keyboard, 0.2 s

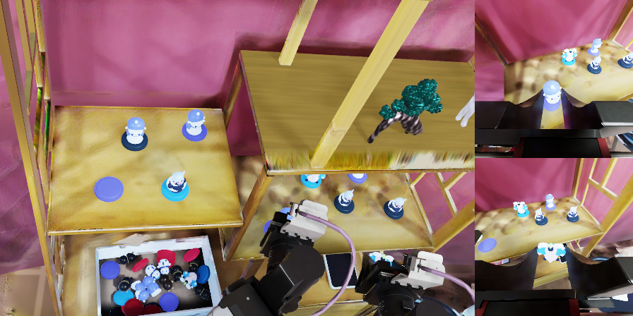R 442 780 388, 11 10 99, 99 0 -11, 48. L 268 787 459, 20 10 97, 98 1 -20, 30. Camera 1158, 17 79 59, 98 -22 0

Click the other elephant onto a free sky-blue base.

R> x29 L> a4 f2 w4 x16
